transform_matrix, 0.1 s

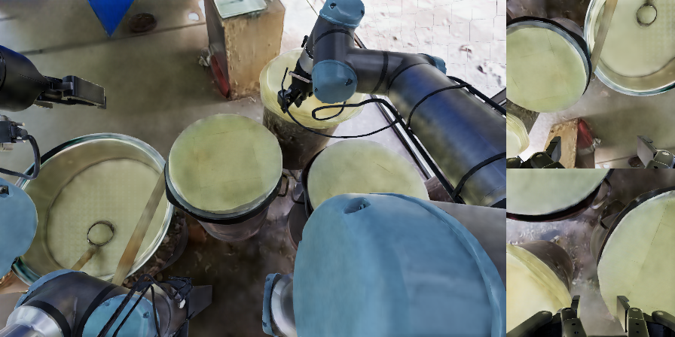R 550 -149 186, 11 14 -98, -48 88 7, 46. L 371 289 416, 47 -2 -88, 3 100 0, 88. Camera 80 2 750, 42 -4 -91, -4 -100 3
right matrix: -0.873 -0.476 0.109 0.550 -0.461 0.877 0.135 -0.149 -0.160 0.068 -0.985 0.186; gripper: 0.046
left matrix: -0.881 0.032 0.471 0.371 0.027 0.999 -0.018 0.289 -0.472 -0.003 -0.882 0.416; gripper: 0.088

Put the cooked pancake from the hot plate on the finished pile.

right matrix: -0.783 -0.620 -0.045 0.587 -0.620 0.773 0.136 -0.111 -0.050 0.135 -0.990 0.109; gripper: 0.040
